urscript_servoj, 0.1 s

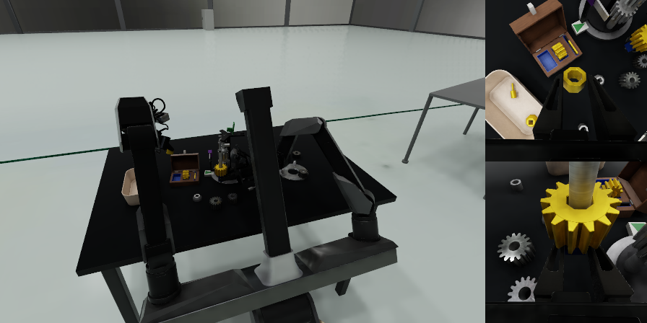R joints 47 114 -54 -51 21 -31, 323 80 77, 26 92 -30, 96 -26 2, 22. L joints 8 77 -82 40 -38 43, 372 270 216, 44 -51 -74, -73 -69 4, 26. Camera -512 246 680, 81 -25 -53, -29 -96 0
servoj([0.8160, 1.9887, -0.9391, -0.8970, 0.3611, -0.5446]) # right
rq_move(195) # right
servoj([0.1444, 1.3482, -1.4255, 0.6995, -0.6702, 0.7435]) # left
rq_move(185) # left

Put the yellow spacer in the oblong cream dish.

rq_move(255) # right
servoj([0.2044, 1.4227, -1.4954, 0.7718, -0.6568, 0.7777]) # left
rq_move(215) # left
